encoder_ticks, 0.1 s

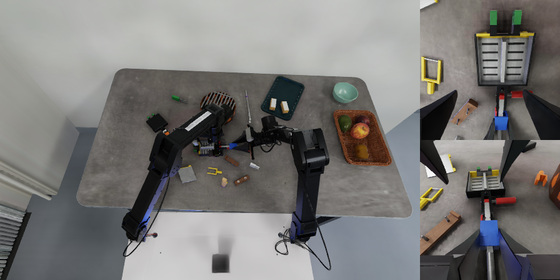R joints 9 124 73 -19 -62 -68, 387 -82 15, -3 86 -51, 100 2 -4, 24. L joints -38 135 120 -73 4 -132, 362 10 49, -3 -5 -100, 100 6 -3, 86. Camera -126 47 979, 49 -1 -87, 1 -100 2
2155,3464,2884,1827,1347,1274,24,1617,3589,3418,1219,2089,550,86

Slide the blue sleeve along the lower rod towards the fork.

2155,3464,2884,1827,1347,1274,0,1626,3590,3417,1237,2063,550,88
